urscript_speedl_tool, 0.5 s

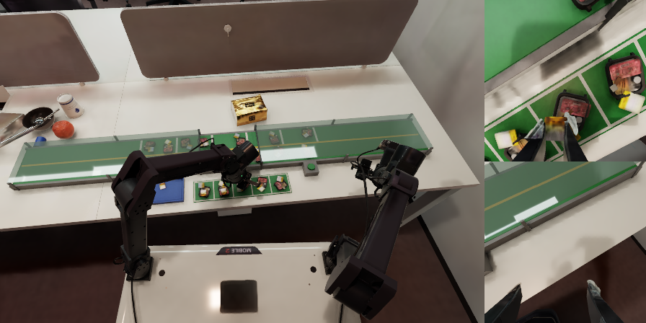R 422 699 404, 27 77 58, 91 0 -41, 57. L -7 826 444, 12 96 26, 90 0 -44, 19. Camera 866, 1 84 54, 100 -1 0

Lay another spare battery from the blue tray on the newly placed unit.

speedl(in_tool([0.000, 0.000, 0.000, 0.00, 0.00, 0.00]), a=5) # right
rq_move(87) # right
speedl(in_tool([0.014, 0.025, 0.020, -0.01, -0.01, 0.03]), a=5) # left
rq_move(255) # left
